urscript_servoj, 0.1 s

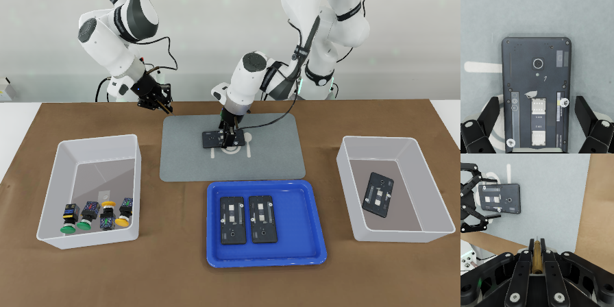R joints 10 -32 8 -161 41 129 -13, 319 -208 116, -3 47 -88, 6 -88 -47, 11. L joints -38 11 -15 -135 -17 156 52, 362 -25 9, 1 -26 -97, -100 -7 0, 87. Camera 1037 -33 853, -58 3 -81, 3 100 2
servoj([0.1795, -0.5582, 0.1318, -2.8028, 0.7187, 2.2512, -0.2230]) # right
rq_move(222) # right
servoj([-0.6583, 0.1833, -0.2555, -2.3498, -0.2925, 2.7276, 0.9101]) # left
rq_move(1) # left

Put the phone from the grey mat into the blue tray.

rq_move(255) # right
servoj([-0.6583, 0.1833, -0.2555, -2.3498, -0.2925, 2.7265, 0.9101]) # left
rq_move(116) # left
